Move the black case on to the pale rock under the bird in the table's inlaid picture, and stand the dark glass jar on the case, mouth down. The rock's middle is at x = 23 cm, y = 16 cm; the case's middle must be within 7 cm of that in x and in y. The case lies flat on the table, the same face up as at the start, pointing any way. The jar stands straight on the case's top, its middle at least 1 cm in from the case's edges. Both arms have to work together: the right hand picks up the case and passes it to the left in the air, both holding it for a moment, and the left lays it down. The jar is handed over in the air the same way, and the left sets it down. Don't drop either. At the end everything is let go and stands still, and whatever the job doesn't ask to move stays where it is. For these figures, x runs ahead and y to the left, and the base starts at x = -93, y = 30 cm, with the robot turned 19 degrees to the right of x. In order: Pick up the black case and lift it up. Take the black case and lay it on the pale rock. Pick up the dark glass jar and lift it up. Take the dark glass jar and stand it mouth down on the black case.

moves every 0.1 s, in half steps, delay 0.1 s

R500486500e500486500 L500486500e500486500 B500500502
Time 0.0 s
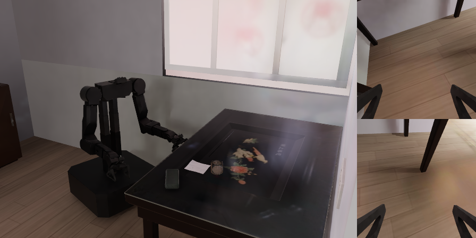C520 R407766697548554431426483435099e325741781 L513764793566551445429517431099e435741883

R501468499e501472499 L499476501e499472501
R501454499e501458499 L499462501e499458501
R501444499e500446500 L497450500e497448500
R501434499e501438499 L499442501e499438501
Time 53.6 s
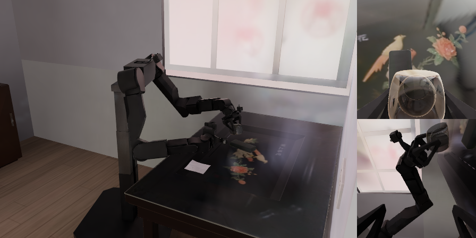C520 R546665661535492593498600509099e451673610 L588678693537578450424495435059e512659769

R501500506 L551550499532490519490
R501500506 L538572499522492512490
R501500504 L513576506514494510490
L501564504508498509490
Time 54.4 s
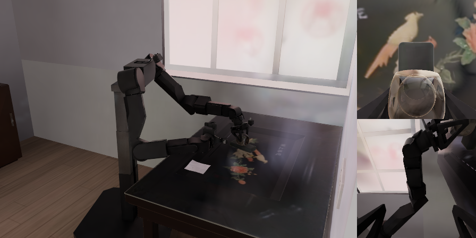C520 R547665662536492593498600509099e451673610 L597695694530590470430500429059e522651758

L497504496
L495506497
L497504496
L497506496
L497504496
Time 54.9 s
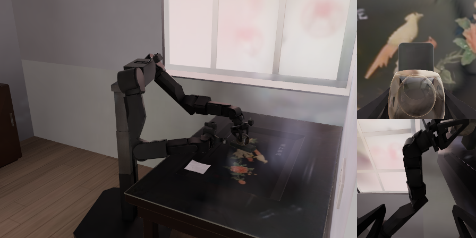C520 R547665662536492593498600509099e451673610 L597695693530591470430500429059e522651758

L496504499
hold
hold
hold
L500500498500500500540
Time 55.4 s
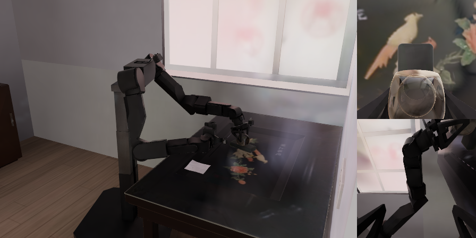C520 R547665662536492593498600509099e451673610 L598695693530591470430500429059e522651758

L500498498500500500540
L500498500500500500533
L502496502500500498513
L503496504
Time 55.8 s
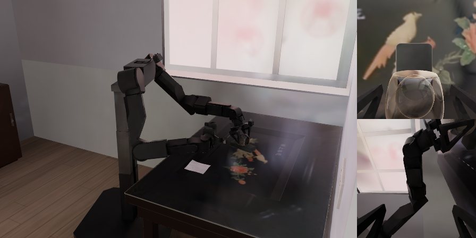C520 R547665662536492593498600509099e451673610 L597696693530591471430500429099e522651757

L503494504
L502494502
L500496502
L508476501
L516456497
L525424492
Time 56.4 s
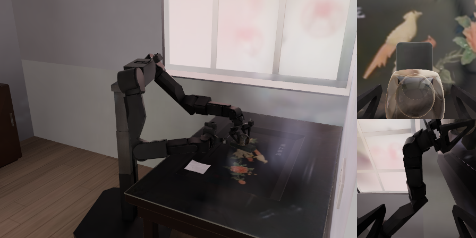C520 R547665662536492593498600509099e451673610 L597696693529592472430500429099e523651757

L536390488495500495500
L509384505485500486500
L470402526481500483500
L436440552480502481500
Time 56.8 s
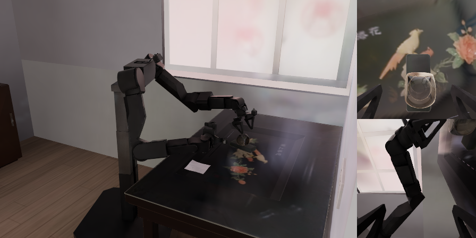C520 R547665662536492593498600509099e451673610 L599674693535587466429501430099e523649761

L424472564483500483500
L435474546485500486500
L454466524488502488500e464512559
L477474508492502491500e488496537
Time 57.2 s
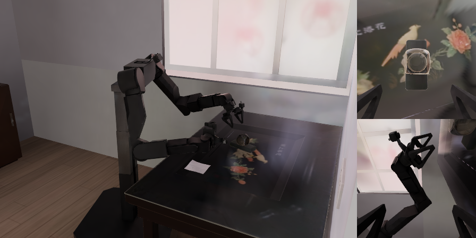C520 R547665662535492593498600509099e451673610 L587673703541581458430498428099e512657773

L493484509501502494500
L496494499
L497494496
L497494496
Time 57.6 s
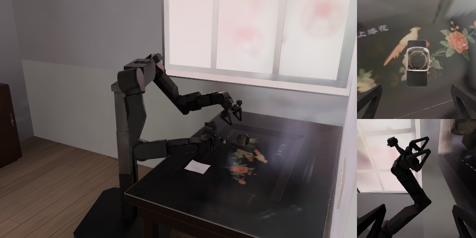C520 R547665662535492593498600509099e451673610 L586671705543580459430501429099e511657777

L497494496
L498496498
L498496498
hold
hold
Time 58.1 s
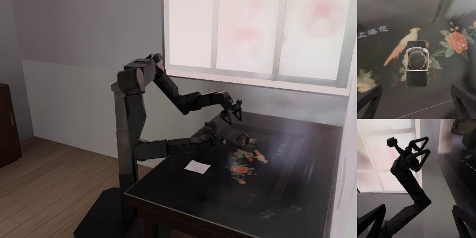C520 R547665662535492593498600509099e451673610 L586671705543580459430501429099e511657777

hold
hold
hold
hold
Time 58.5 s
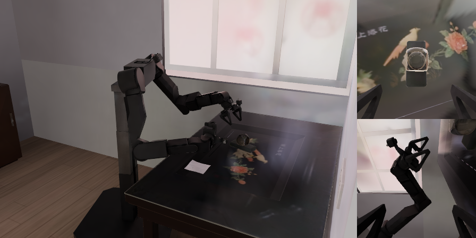C520 R547665662535492593498600509099e451673610 L586671705543580458430501429099e511657777

hold
hold
hold
hold
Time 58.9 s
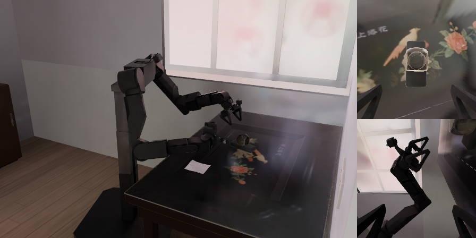C520 R547665662535492593498600509099e451673610 L586670705543580458430501429099e511657777

hold
hold
hold
hold
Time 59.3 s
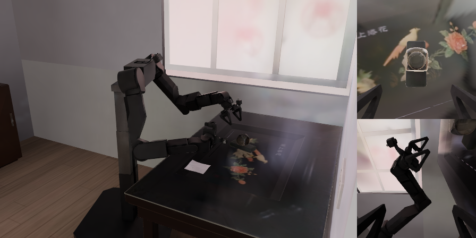C520 R547665662535492593498600509099e451673610 L586670705543580458430501429099e511657777

done
